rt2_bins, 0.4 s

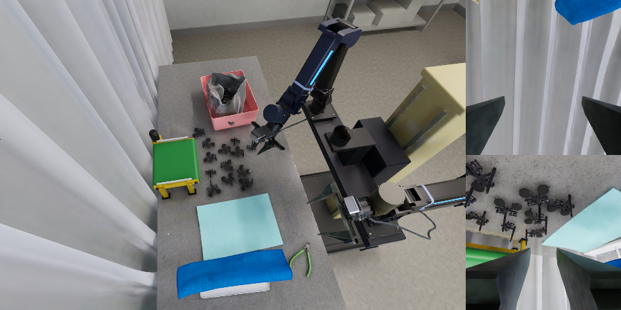R 318 -92 143, 56 30 -77, -47 88 1, 30. L 247 251 290, 99 -1 -10, 0 100 -9, 86. Camera 514 405 934, -10 -53 -84, -98 19 0

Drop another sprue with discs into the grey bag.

0 131 155 105 127 129 147 164 128 128 128 128 128 128 0
